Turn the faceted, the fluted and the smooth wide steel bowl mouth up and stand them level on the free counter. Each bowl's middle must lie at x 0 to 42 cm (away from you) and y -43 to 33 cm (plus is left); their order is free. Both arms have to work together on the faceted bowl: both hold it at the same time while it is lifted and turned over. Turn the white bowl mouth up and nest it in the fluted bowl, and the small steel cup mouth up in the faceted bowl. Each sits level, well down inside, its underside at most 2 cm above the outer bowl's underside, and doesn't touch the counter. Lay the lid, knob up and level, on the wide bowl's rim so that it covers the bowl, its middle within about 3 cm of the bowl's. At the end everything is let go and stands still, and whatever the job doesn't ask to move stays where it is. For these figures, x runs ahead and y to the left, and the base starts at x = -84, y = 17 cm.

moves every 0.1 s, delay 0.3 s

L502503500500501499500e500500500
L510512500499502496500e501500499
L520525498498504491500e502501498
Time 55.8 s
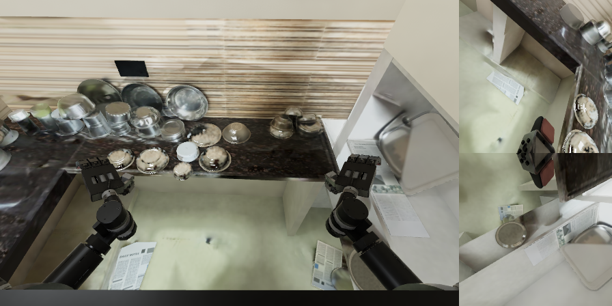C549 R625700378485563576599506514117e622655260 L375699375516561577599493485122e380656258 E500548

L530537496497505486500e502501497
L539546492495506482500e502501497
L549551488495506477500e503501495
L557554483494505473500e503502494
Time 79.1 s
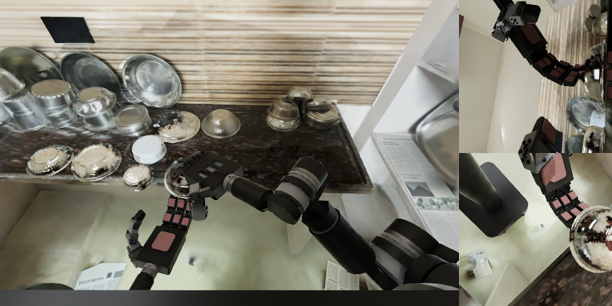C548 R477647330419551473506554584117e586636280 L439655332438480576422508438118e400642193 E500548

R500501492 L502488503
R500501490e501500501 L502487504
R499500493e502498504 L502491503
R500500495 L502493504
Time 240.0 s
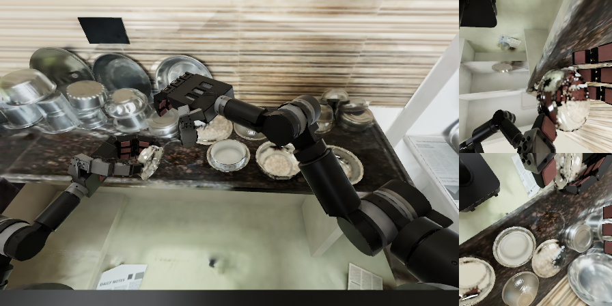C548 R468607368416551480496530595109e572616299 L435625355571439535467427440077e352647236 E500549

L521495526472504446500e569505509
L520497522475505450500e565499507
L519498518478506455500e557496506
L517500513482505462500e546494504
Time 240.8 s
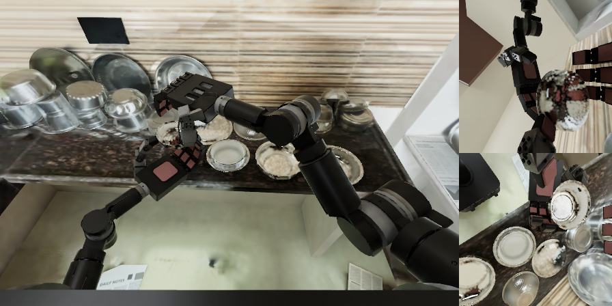C548 R468607368416551480496530595109e572616299 L450621375482456588402508484077e402652243 E500548

hold
hold
hold
R496504503
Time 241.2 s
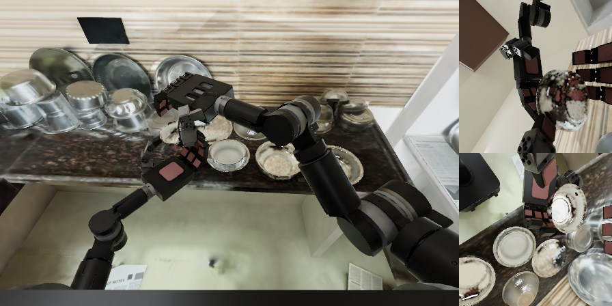C548 R468607368416551480496530595109e572615299 L452621376480461590403517486077e407651243 E500548

R493508506
R492510507
R494508505
R497510502
R499513500
R500515500
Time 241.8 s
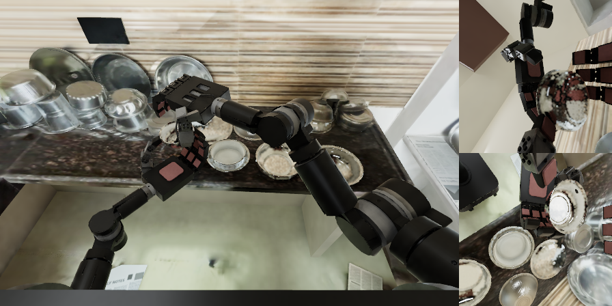C548 R465610371416551480496530595109e572615299 L452621376480461590403517486077e407651243 E500548

R501509500
R501509500
R500513500
R500515500
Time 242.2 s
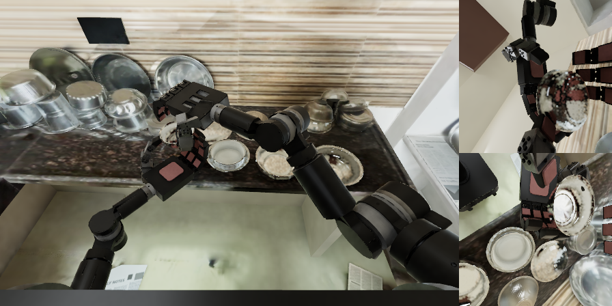C549 R464617369417551479495530595109e572619297 L451623374479461590403517485077e407653241 E500548

R500509500
R500505500
R500503500
R496501503503500504491
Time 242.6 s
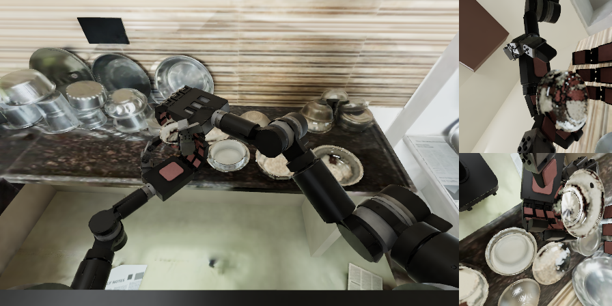C549 R464621369417551479495530595109e573621295 L451623374479461590403517485077e407653241 E500548

R492499506506500507491
R493502505504500505500
R495501503504500505490
R495500503505500506491
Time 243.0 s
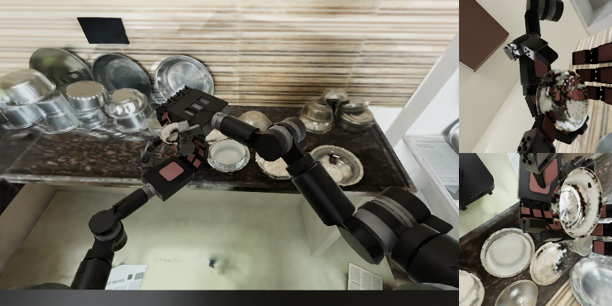C549 R463622370414548481494526596100e574622295 L451623374479461590403517485077e407653241 E500548

R496501503504500504488
R496499504502500502487
R498499503
hold
